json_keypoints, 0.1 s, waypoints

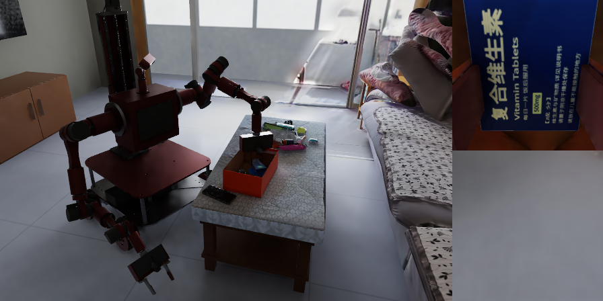R 634 -420 -274, 74 0 -67, -1 -100 -1, 92. L 637 204 62, 6 -4 -100, -51 -86 0, 46. Base. Head 40 42. Camera 1497 -982 877, -59 66 -46, 75 67 0
{"right": {"points": [545.7, -420.1, -193.4, 634.9, -364.3, -273.8, 634.0, -476.1, -274.7]}, "left": {"points": [630.5, 208.4, 182.0, 620.4, 175.9, 62.4, 653.8, 232.3, 62.2]}, "base": [0.0, 0.0, 0.000], "head": [0.704, 0.734]}

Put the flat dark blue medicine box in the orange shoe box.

{"right": {"points": [545.4, -420.9, -193.8, 634.6, -364.8, -274.0, 634.0, -476.6, -274.9]}, "left": {"points": [630.0, 208.4, 181.5, 611.2, 161.5, 61.9, 661.7, 247.0, 61.6]}, "base": [0.0, 0.0, -0.001], "head": [0.698, 0.732]}
